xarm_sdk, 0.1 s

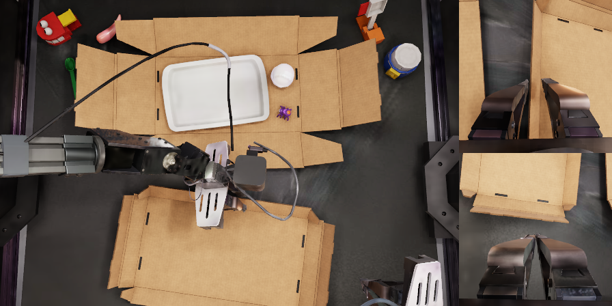R -149 -208 143, 20 39 -90, 98 -4 20, 0. L -22 -19 33, -31 -52 -79, -95 10 31, 16. Camera -10 5 717, 12 0 -99, 0 -100 0
right.set_servo_cartesian([-148.9, -207.7, 142.7, 167.7, -22.9, 92.4])
right.set_gripper_position(0)
left.set_servo_cartesian([-21.7, -18.6, 33.4, 158.9, -31.7, -84.9])
left.set_gripper_position(195)

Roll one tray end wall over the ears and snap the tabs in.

left.set_servo_cartesian([-15.4, -18.7, 23.4, 152.8, -29.7, -82.1])
left.set_gripper_position(200)
